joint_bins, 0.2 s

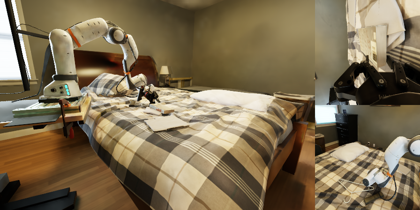R joints 8 62 10 -95 -89 108 65, 618 -25 46, 28 -86 -44, -14 42 -90, 53. Camera 219 -1064 305, 34 91 -23, 93 -36 0

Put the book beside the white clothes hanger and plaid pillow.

127 128 127 128 127 130 128 154
